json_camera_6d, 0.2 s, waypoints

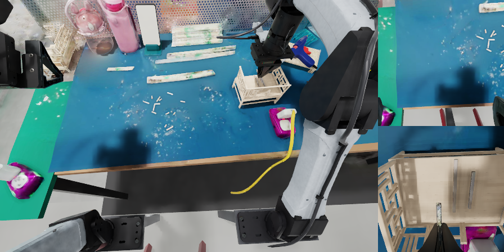R 225 -166 551, -2 48 88, 99 -11 8, 2. L -283 -87 306, -4 -4 100, 100 -3 3, 98. Camera 543, 0 -42 -91
{"right": {"position": [0.225, -0.166, 0.551], "rotation": [-0.131, -0.872, 0.472, 0.991, -0.106, 0.079], "gripper": 0.002}, "left": {"position": [-0.283, -0.087, 0.306], "rotation": [-0.031, -0.999, -0.037, 0.999, -0.033, 0.034], "gripper": 0.098}}

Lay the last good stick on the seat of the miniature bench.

{"right": {"position": [0.226, -0.175, 0.546], "rotation": [-0.146, -0.892, 0.428, 0.989, -0.124, 0.080], "gripper": 0.000}, "left": {"position": [-0.283, -0.087, 0.306], "rotation": [-0.031, -0.999, -0.037, 0.999, -0.033, 0.034], "gripper": 0.098}}
